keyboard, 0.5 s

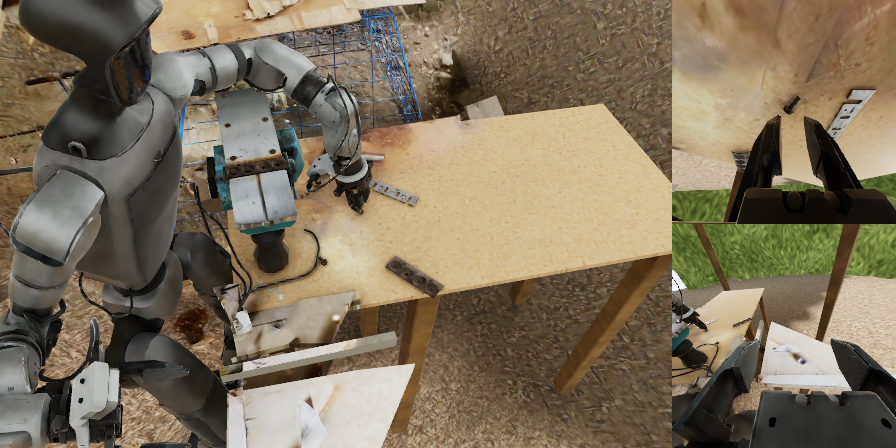R -184 622 243, 95 25 19, 18 5 -98, 80. L 41 820 726, 22 98 -2, 44 -8 89, 23. Camera 849, -1 77 64, 100 1 0

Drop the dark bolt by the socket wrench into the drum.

L> d8 r68 s1 q26 j3
